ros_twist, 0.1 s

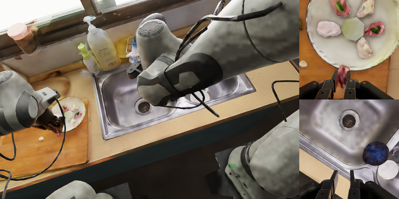R 344 -65 139, 0 0 -100, 58 -81 0, 26. L 368 410 80, -11 9 -99, -17 -98 -7, 19. Camera -4 -2 807, 46 -2 -89, -28 -95 -12

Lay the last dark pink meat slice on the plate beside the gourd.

right_twist: {linear: {x: 0.000, y: 0.000, z: 0.000}, angular: {x: 0.00, y: 0.00, z: 0.00}}
right_gripper: {position: 0.026}
left_twist: {linear: {x: 0.136, y: 0.003, z: -0.006}, angular: {x: -0.02, y: 0.38, z: -1.41}}
left_gripper: {position: 0.000}
